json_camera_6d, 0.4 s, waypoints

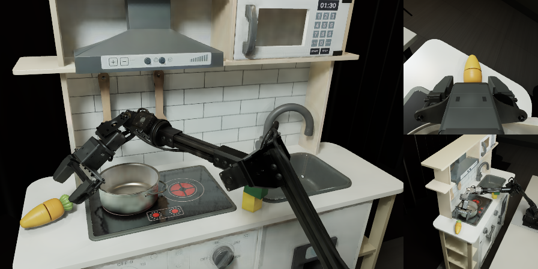R -236 93 604, -68 73 -10, -66 -56 50, 51. Camera 451, 3 -92 -39
{"arm": {"position": [-0.236, 0.093, 0.604], "rotation": [-0.308, -0.407, -0.860, -0.665, -0.555, 0.500], "gripper": 0.051}}

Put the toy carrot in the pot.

{"arm": {"position": [-0.271, 0.130, 0.602], "rotation": [-0.297, -0.416, -0.860, -0.672, -0.549, 0.497], "gripper": 0.051}}
